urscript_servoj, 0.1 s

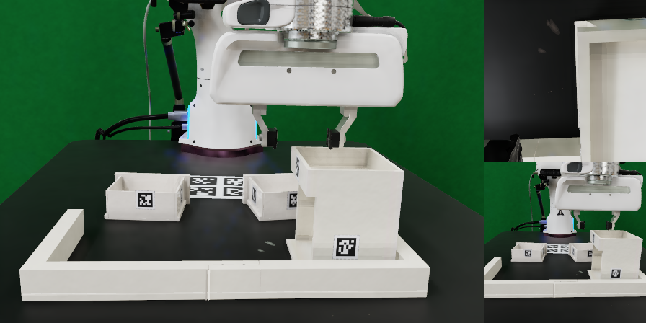R joints 7 22 -2 -122 1 144 52, 571 48 142, -2 1 -100, 7 100 0, 59. Camera 1107 -76 242, -97 11 -23, 10 99 3
servoj([0.1161, 0.3868, -0.0331, -2.1305, 0.0205, 2.5090, 0.9037])
rq_move(67)

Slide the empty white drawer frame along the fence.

servoj([0.1074, 0.4570, -0.0300, -2.1102, 0.0232, 2.5761, 0.8886])
rq_move(64)
